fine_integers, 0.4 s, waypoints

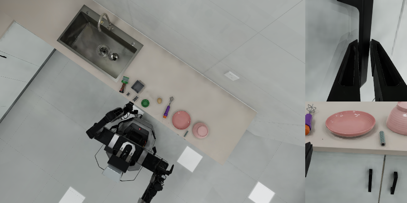R 119 -334 171, 100 1 2, 1 -100 -3, 93. L 403 187 -134, 64 -7 -77, -76 8 -64, 9. Camera 422 -28 1478, 5 3 -100, 49 -87 0
11944,-33391,17129,-21824,179,-22251,9300,40266,18686,-13376,-17332,19182,-6995,909

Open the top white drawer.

11944,-33391,17129,-21824,179,-22251,9300,36297,19046,-13446,-17565,19546,-6677,0
